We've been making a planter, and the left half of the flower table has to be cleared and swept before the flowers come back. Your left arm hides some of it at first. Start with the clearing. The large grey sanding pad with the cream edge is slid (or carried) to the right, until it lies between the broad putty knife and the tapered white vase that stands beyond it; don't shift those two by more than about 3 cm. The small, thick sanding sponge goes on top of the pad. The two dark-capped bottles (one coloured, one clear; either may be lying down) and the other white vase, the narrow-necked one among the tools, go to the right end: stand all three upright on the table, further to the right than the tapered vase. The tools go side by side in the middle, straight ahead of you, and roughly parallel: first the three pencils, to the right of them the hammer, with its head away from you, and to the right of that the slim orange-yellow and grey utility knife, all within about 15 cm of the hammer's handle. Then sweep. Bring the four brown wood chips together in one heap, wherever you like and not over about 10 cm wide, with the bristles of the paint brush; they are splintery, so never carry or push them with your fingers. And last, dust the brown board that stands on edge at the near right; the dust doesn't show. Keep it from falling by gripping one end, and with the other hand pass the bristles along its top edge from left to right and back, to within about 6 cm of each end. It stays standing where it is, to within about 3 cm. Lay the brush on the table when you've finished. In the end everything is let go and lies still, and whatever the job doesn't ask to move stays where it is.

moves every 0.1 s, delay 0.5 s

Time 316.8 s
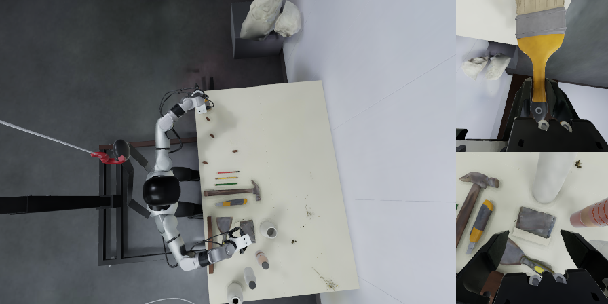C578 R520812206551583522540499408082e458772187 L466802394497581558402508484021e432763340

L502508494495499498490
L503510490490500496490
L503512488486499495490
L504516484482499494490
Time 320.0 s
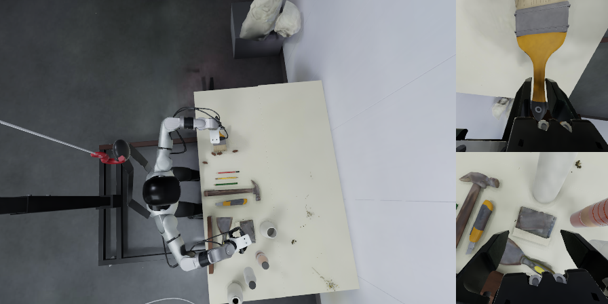C578 R520812206551583522540499408082e458772187 L490815349514597518401514504021e437765339

L502491471497524499490
L501492470497524499490
L500493470497524499490
L499493470498524499490
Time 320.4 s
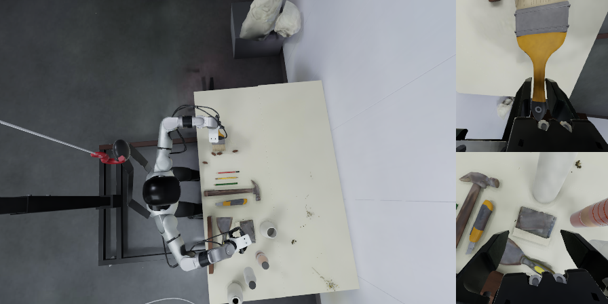C578 R520812206551583522540499408082e458772187 L490811348516597517402514513021e436764339

L499493470498524498490
L498494470498524498490
L498495469497524498490
L497496469497524499490
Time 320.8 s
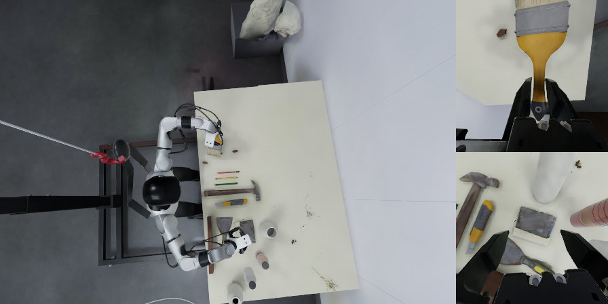C578 R520812206551583522540499408082e458772187 L490809338520598509410514542021e436763339

L497497469497525499490
L496499469497525499490
L496500469498525499490
L496503471499524499490
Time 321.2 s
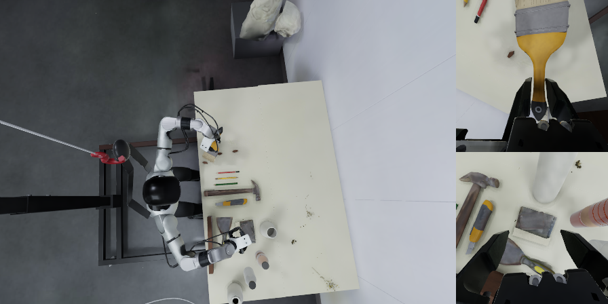C578 R520812206551583522540499408082e458772187 L489807331522597504423515562021e436763339

L497504475500523499490
L498503483500516499490
L498505485500513499490
L498506487500511499490
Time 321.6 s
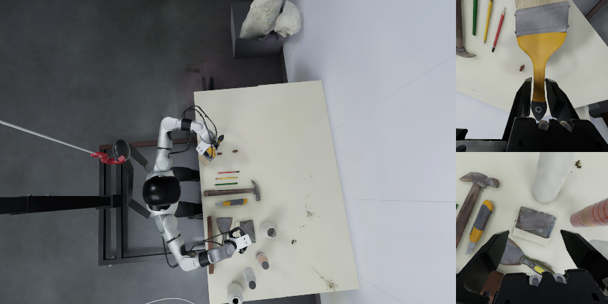C578 R520812206551583522540499408082e458772187 L487807322522597496443516580021e437763339

L498506487500511500490
L499504489500510500490
L499503490499508500490
L499504491499508500490
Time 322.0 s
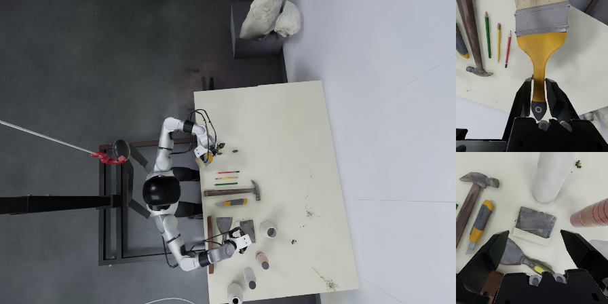C578 R520812206551583522540499408082e458772187 L487809315522597491463517591021e439763338

L499504491500508500490
L499504491500507499490
L499502494499504499490
L499500495
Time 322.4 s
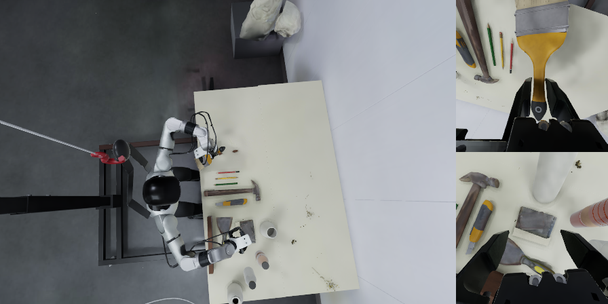C578 R520812206551583522540499408082e458772187 L486811312521597490474516595021e441764338

L499499497
L499499497
L499499497
L499499497
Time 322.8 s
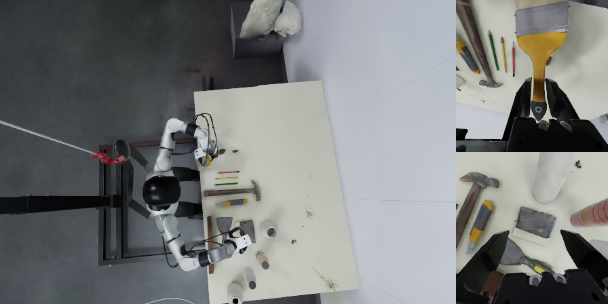C578 R520812206551583522540499408082e458772187 L486812310520597489481515597021e442764338

L499499497
L499499497
L499499497
L499499498
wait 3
L500505499500500499490
L501510499500500497490
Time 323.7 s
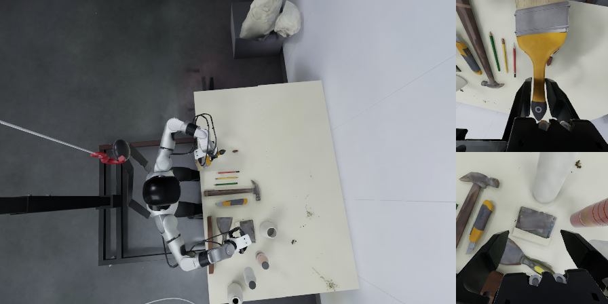C578 R520812206551583522540499408082e458772187 L486812310521597488482515597021e442764338

L503515501502499494490
L505517502502499493490
L505514502502499494490
L505510502502499494490
L507505503502499496490
L509502504
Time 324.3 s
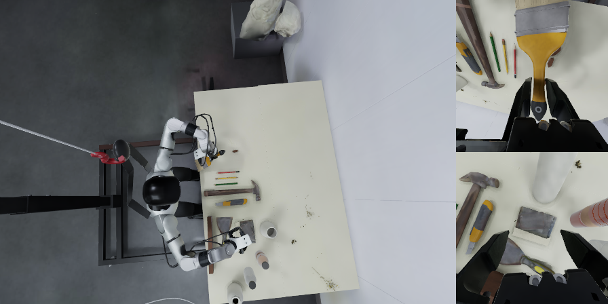C578 R520812206551583522540499408082e458772187 L486815309523597488482517597021e441765338

L516501507
L523501510
L528498512502500497490
L529495514503499494490
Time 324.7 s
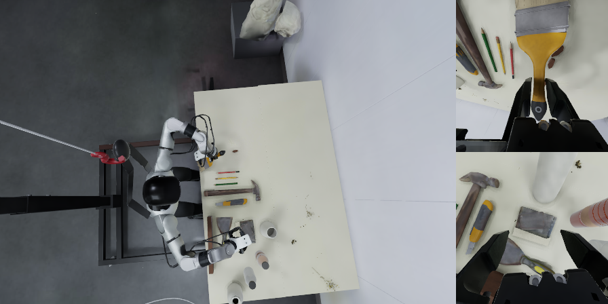C578 R520812206551583522540499408082e458772187 L487819309528595489482517597021e441766339

L526489513505499488490
L524484511507499482490
L527486510506500484490
L529491509504501490490
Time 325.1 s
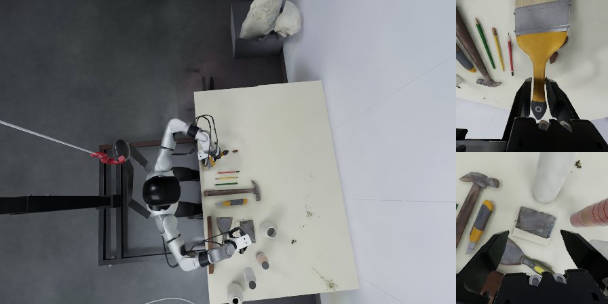C578 R520812206551583522540499408082e458772187 L492820310529595489483517597021e444767338

L530496511503500495490
L527496513502499497490
L520497511
L514498510
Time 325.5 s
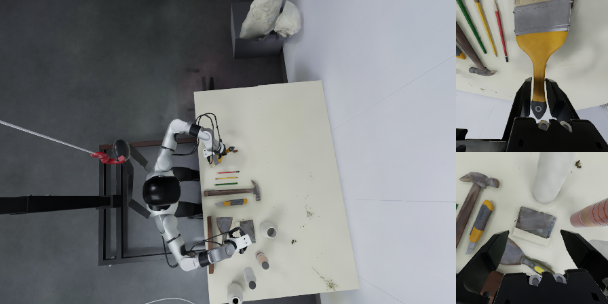C578 R520812206551583522540499408082e458772187 L501817314541591493484514598021e446767337

L506496506
L501492503
L496485500
L492480498
